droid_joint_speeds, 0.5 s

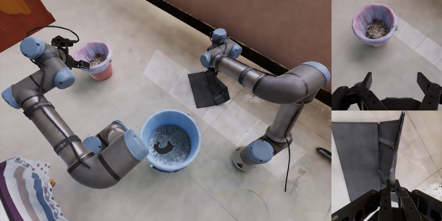R joints -59 -111 -91 -79 85 20, 566 -291 155, -11 -16 -98, 19 -97 14, 12. L joints -46 -54 -111 -85 71 40, 374 507 426, 46 -1 -89, -1 -100 1, 88. Camera -203 29 1126, 43 2 -90, 3 -100 -1

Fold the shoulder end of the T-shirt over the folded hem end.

[0.60, -0.40, 0.26, -0.52, -0.67, 0.69, 1.00, 0.00, 0.00, 0.00, 0.00, 0.00, 0.00, 0.00]
